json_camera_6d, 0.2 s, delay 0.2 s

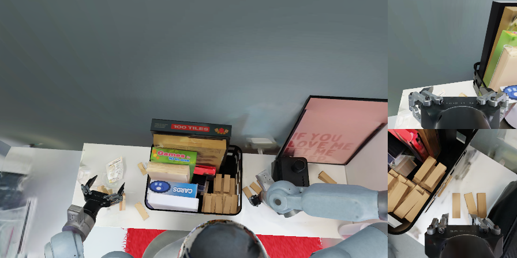R 245 269 1193, -8 23 97, 87 -46 18, 44. L -297 178 1075, 22 -53 82, 97 23 -10, 104. Camera 1284, 0 -37 -93
{"right": {"position": [0.245, 0.269, 1.193], "rotation": [-0.484, -0.861, 0.159, 0.871, -0.457, 0.179], "gripper": 0.044}, "left": {"position": [-0.297, 0.178, 1.075], "rotation": [0.138, -0.813, -0.566, 0.967, 0.235, -0.102], "gripper": 0.104}}

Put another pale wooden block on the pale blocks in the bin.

{"right": {"position": [0.242, 0.273, 1.212], "rotation": [-0.483, -0.862, 0.158, 0.872, -0.456, 0.179], "gripper": 0.045}, "left": {"position": [-0.297, 0.178, 1.075], "rotation": [0.138, -0.813, -0.566, 0.967, 0.235, -0.102], "gripper": 0.104}}
